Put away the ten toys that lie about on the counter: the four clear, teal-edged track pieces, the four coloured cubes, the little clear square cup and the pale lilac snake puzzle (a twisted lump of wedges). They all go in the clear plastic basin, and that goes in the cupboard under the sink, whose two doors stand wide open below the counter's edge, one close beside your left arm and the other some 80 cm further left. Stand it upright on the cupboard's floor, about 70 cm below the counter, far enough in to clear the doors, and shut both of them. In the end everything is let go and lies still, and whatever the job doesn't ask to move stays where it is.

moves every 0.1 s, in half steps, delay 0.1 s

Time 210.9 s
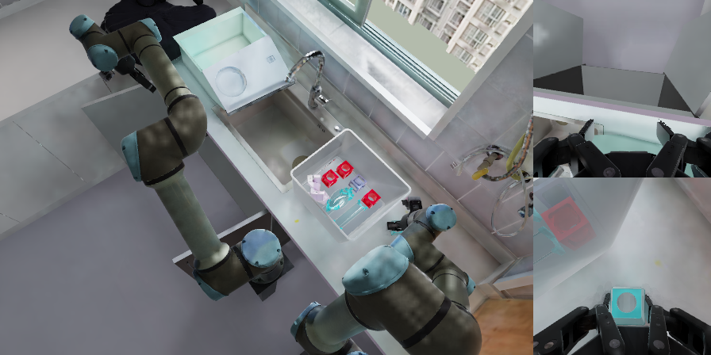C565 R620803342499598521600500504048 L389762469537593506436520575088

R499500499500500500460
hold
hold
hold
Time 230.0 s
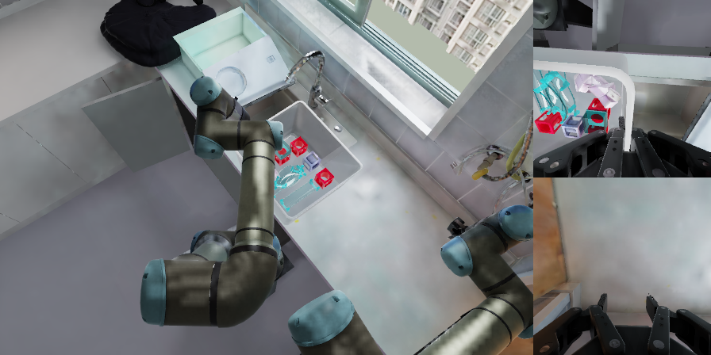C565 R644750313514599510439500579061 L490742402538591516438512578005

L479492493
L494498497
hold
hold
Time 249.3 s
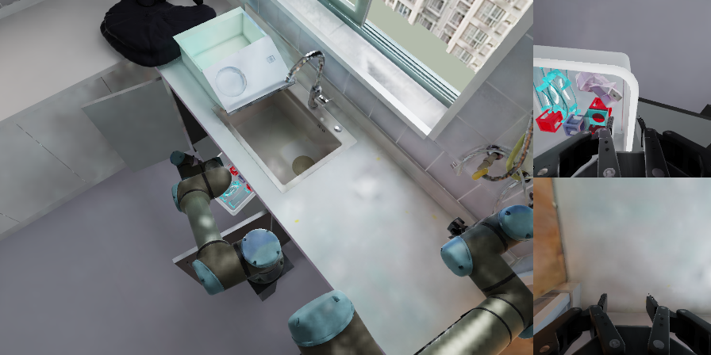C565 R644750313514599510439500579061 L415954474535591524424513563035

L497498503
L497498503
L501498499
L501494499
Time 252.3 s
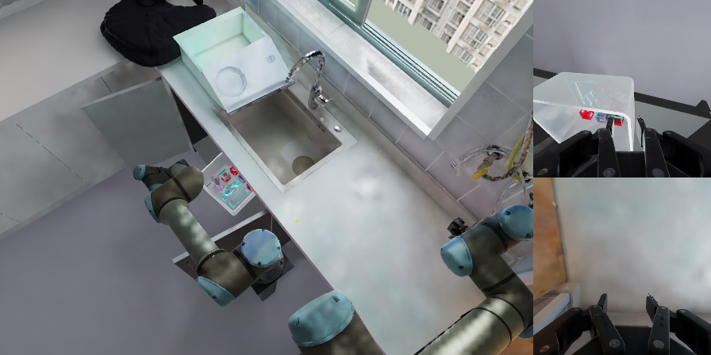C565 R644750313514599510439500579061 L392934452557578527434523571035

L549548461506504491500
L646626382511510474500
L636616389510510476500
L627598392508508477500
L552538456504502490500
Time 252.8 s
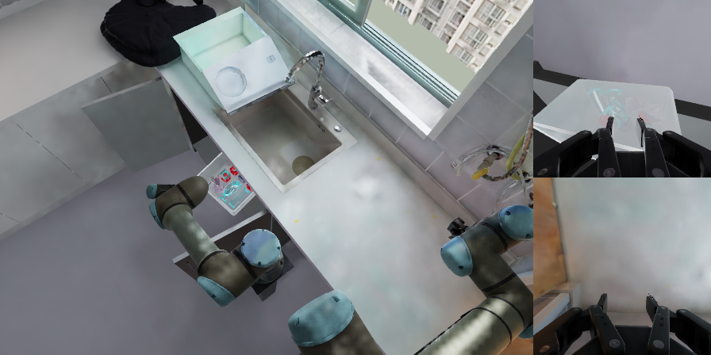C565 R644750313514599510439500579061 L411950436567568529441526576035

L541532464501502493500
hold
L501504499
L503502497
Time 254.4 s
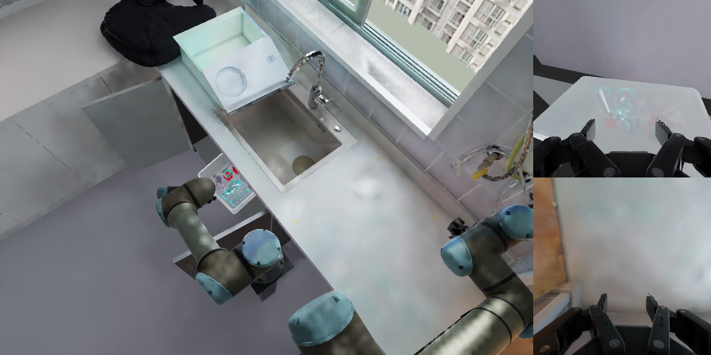C565 R644750313514599510439500579061 L424955438569566529442527577085

L528506517
L528508517
L530508518
L530506518
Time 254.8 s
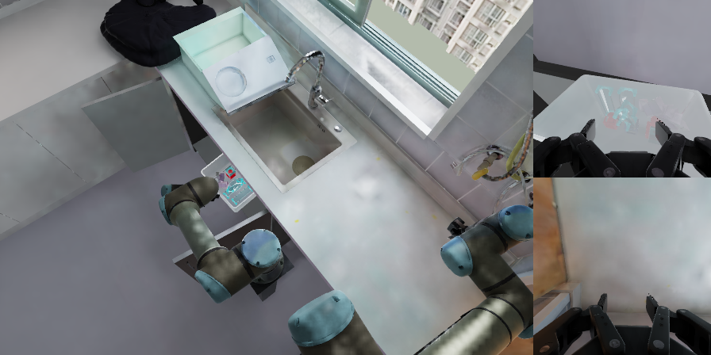C565 R644750313514599510439500579061 L429956442569566529442527577085

L526506514
L526506514
L526508514
L530506518
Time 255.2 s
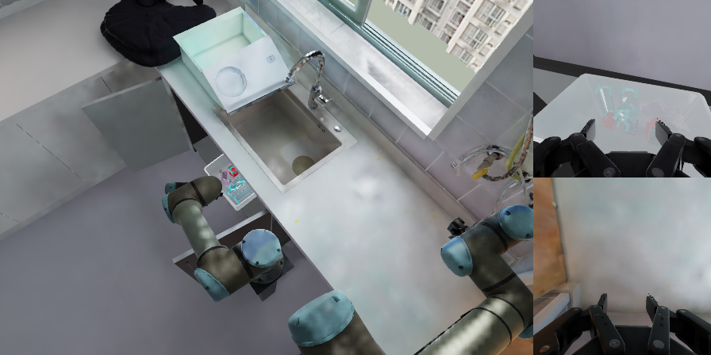C565 R644750313514599510439500579061 L433957445569566529442527577085

L527506518
L530506518
L527506518
L526506514
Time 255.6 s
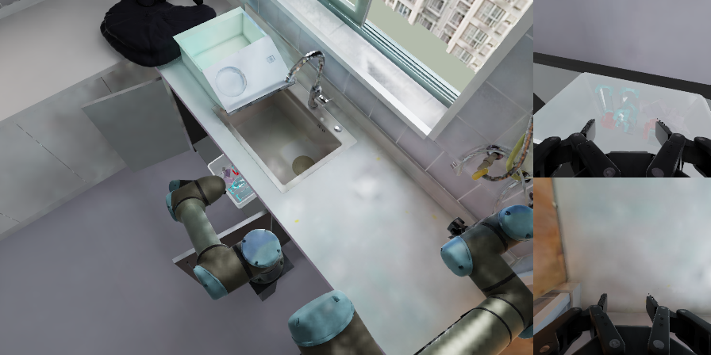C565 R644750313514599510439500579061 L438957448569566529442527577085

L524506515
L527508515
L530508518
L528506517
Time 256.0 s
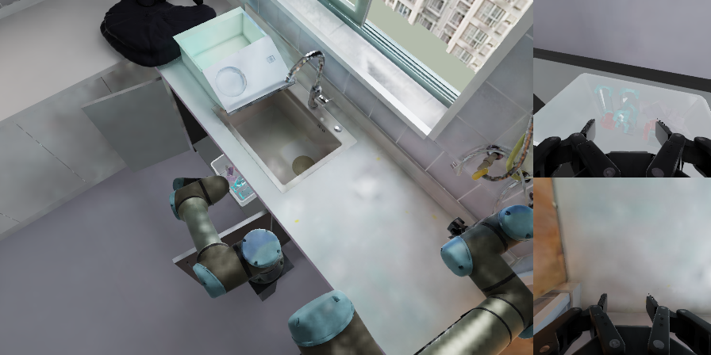C565 R644750313514599510439500579061 L442958452569566529442527577085

L528506517
L527506518
L524506515
L520506511
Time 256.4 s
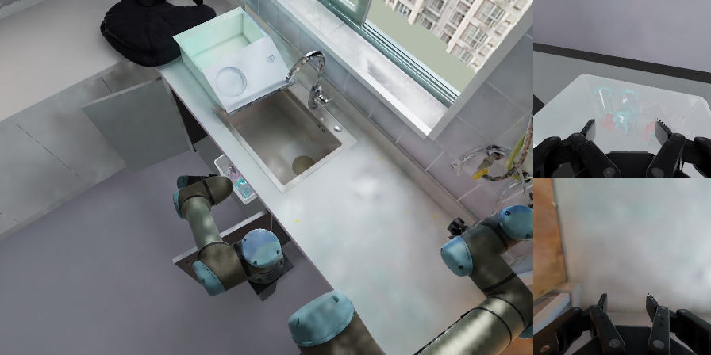C565 R644750313514599510439500579061 L447959456569566529442527577085

L517506508
L506500500
L494494492
L487492487
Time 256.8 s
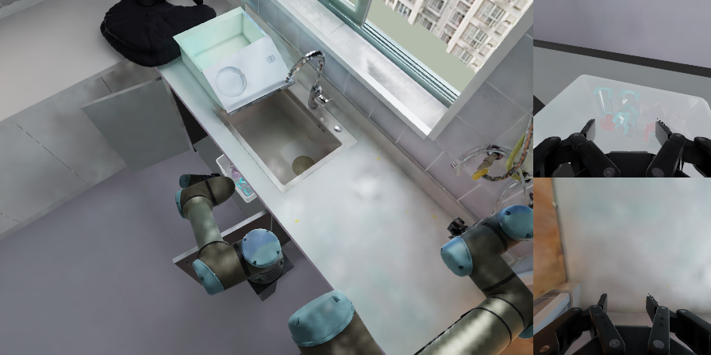C565 R644750313514599510439500579061 L449959456569566529442527577085

L484490493
L489492494
L490484493500498500460
L491476494500500500460
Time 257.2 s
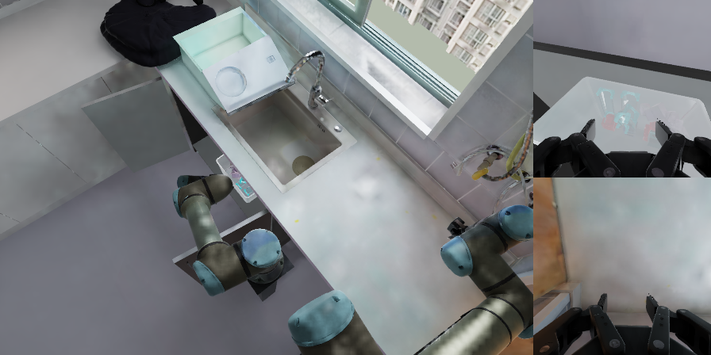C565 R644750313514599510439500579061 L447957454569566529442527577085

L491468494500500500460
L491468497500500500460
L493476496500500500460
L496486499500500500460
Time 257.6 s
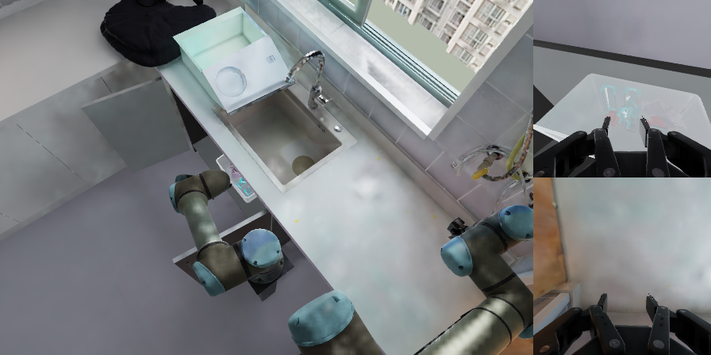C565 R644750313514599510439500579061 L445952453569566529442528577037

L497496500500500500471
L499500501500500500487
hold
hold
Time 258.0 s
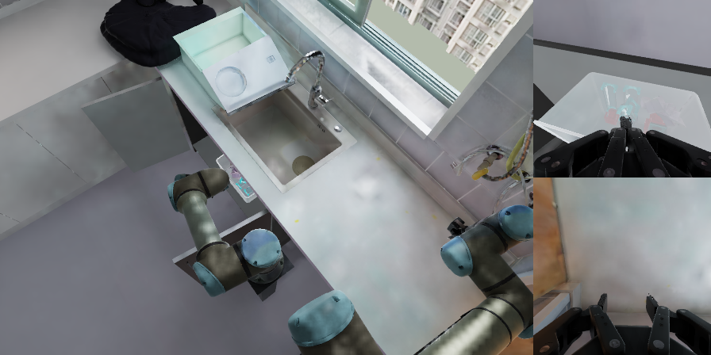C565 R644750313514599510439500579061 L445951454569566529442527577001

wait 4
L496496499
L483478500497498500500
L463452503497494500500
L439422511496492501500
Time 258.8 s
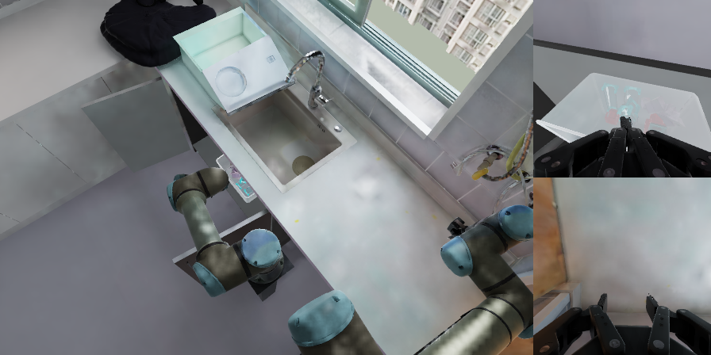C565 R644750313514599510439500579061 L443949453569566529442528576001

L424398507494492500500
L411374497492490500500
L402350483492488500500
L398330467492486500500
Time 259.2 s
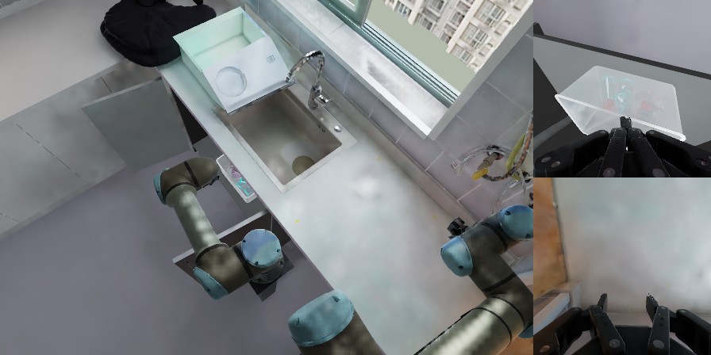C565 R644750313514599510439500579061 L430931453568567530437532571001

L399314446490488499500
L407300423489486497500
L420290402487486499500
L436284379489484497500
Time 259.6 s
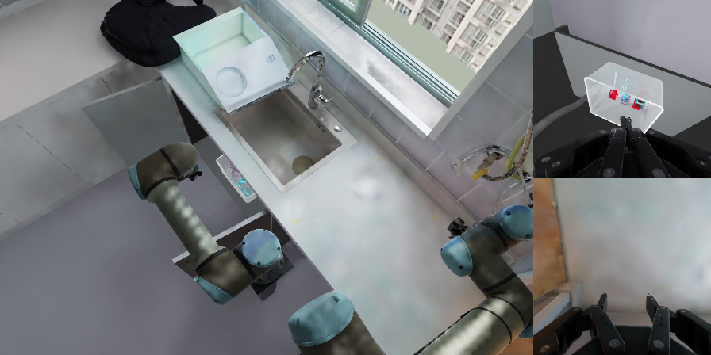C565 R644750313514599510439500579061 L412897441566569531432537563001

L456286359489486497500
L481292342490484496500
L506302333489486497500
L530318326490486496500
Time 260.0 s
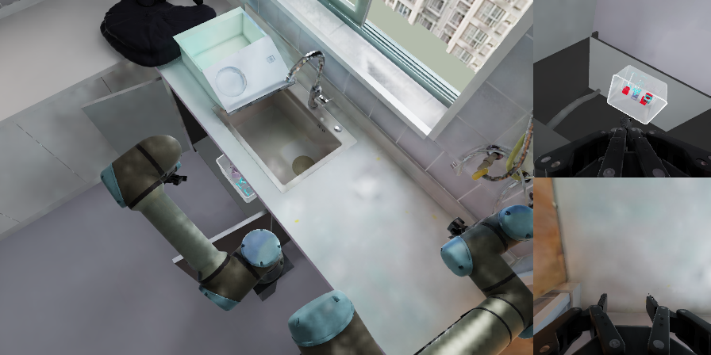C565 R644750313514599510439500579061 L406859415565569532427543553001

L550334325489486494500
L569354329491486494500
L581374339491488494500
L589396355494490494500
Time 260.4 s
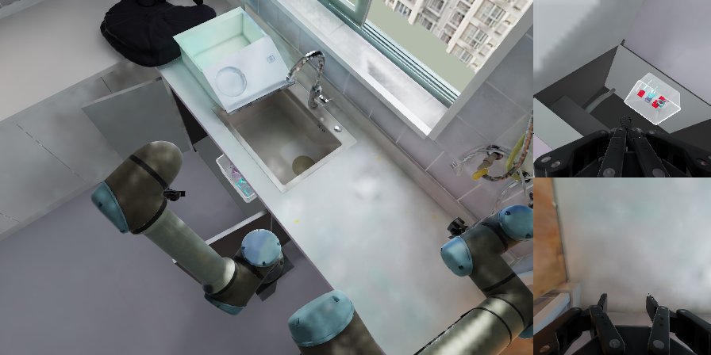C565 R644750313514599510439500579061 L416830383564569533425549544001

L592416372494490494500
L585436393496492496500
L572452414494494497500
L556468437
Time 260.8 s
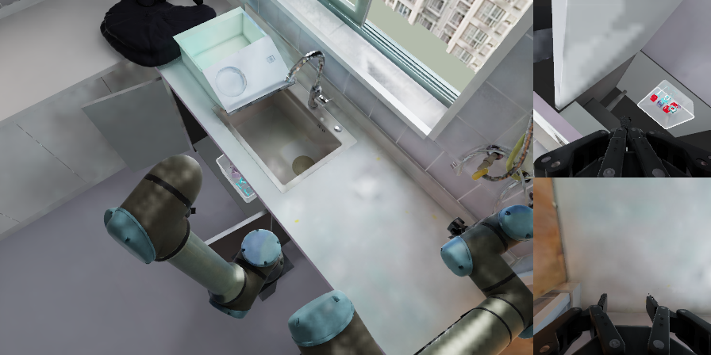C565 R644750313514599510439500579061 L433814359565568534424554537001

L536480463499498499500
L515492484
L503496497
hold
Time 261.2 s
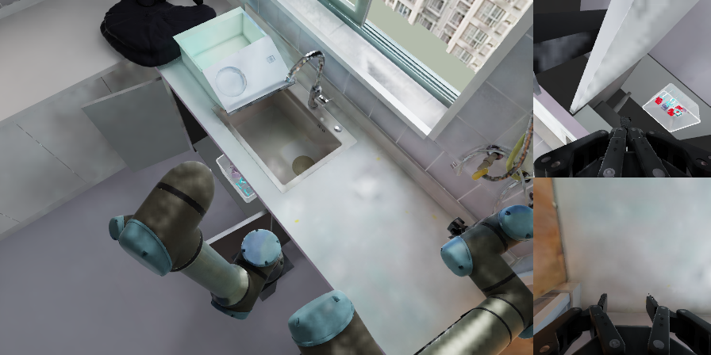C565 R644750313514599510439500579061 L438812354565568534424555536001

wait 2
L503496480499500504500
L512490428493502516500
L528486362488502527500
L542486326483504534500
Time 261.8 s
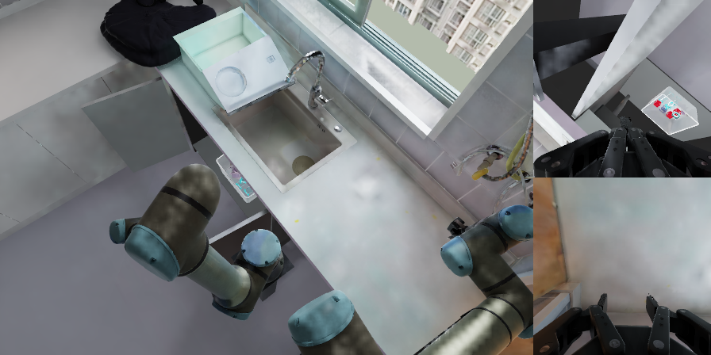C565 R644750313514599510439500579061 L439811347562572532422551535001

L549492332481504531500
L538498381485504521500
L519502443493500510500
L505502486
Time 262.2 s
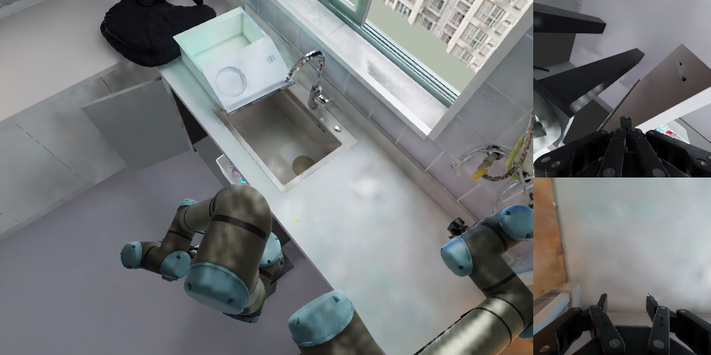C565 R644750313514599510439500579061 L446809320549584523414541532001

hold
hold
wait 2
L500512500
L500524500
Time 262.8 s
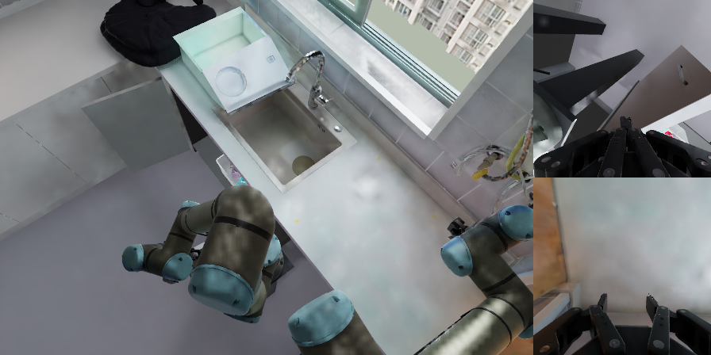C565 R644750313514599510439500579061 L446810320548585523414540532001

L501534499
L501534499
L500534500
L500530500
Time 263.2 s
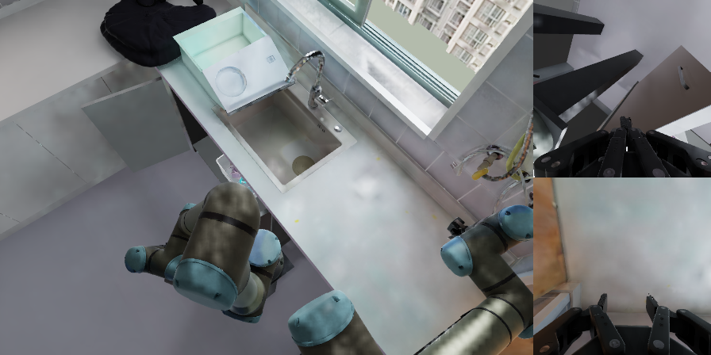C565 R644750313514599510439500579061 L446815319548585523414540532001

L500526503
L499522504
L496516510
L493510513
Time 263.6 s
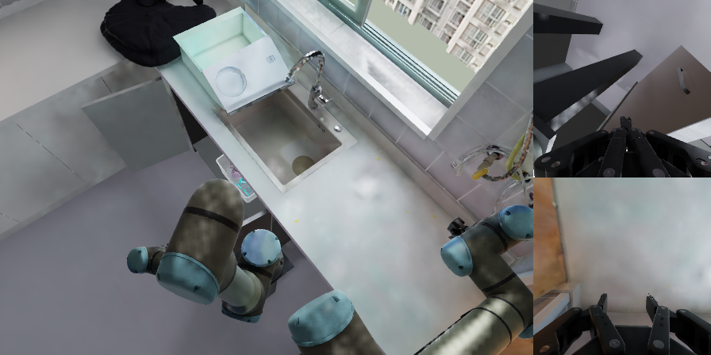C565 R644750313514599510439500579061 L446820320548585523414540532001

L492504517
L490502516
L493500516
L496500516
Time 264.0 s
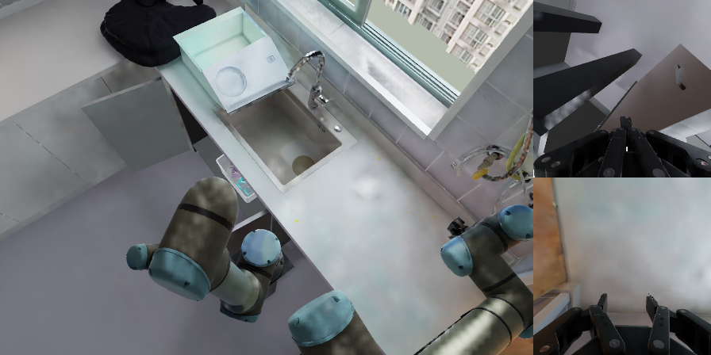C565 R644750313514599510439500579061 L445821323548585523414540532001

L497500520499500501500
L499502521
L499502524497500500500
L499502527
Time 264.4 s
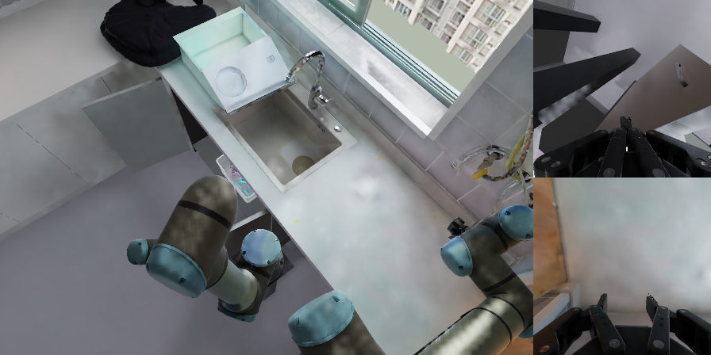C565 R644750313514599510439500579061 L444821327547585523414540532001

L498502531497502500500
L498502534
L499502533497502503500
L499502533
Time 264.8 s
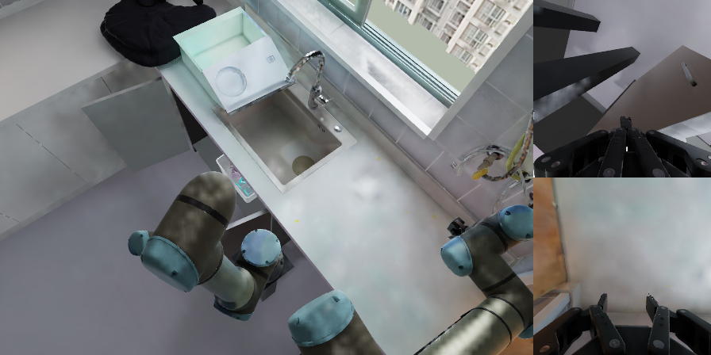C565 R644750313514599510439500579061 L444821332547586521414540532001

L500500523
L500500523
L500502525
L500502534
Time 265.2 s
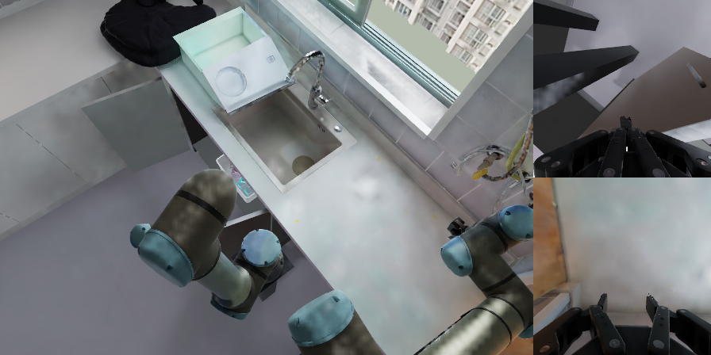C565 R644750313514599510439500579061 L444821336547586520414539532001

L500502534499500501500
L499500524
L502502524
L503502525500502503500
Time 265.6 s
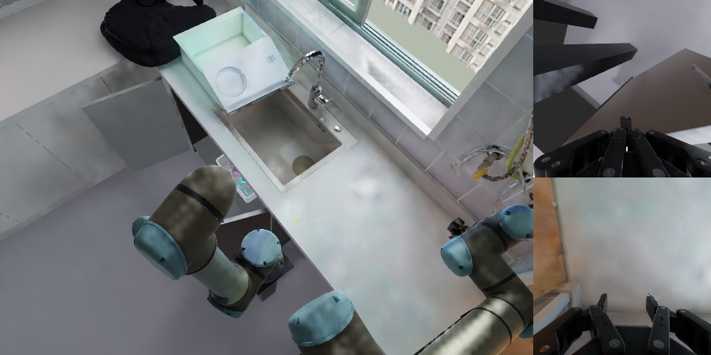C565 R644750313514599510439500579061 L444821342546587520413539531001

L505502532
L505502532
L503502523
L503502523
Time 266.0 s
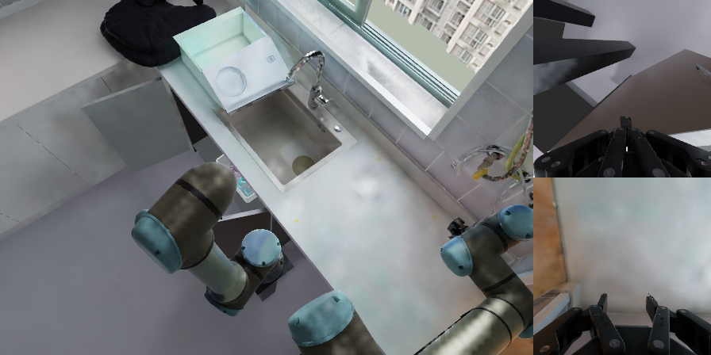C565 R644750313514599510439500579061 L445821347545587520413538532001

L503502525500502503500
L505502532
L506504534
L505504521
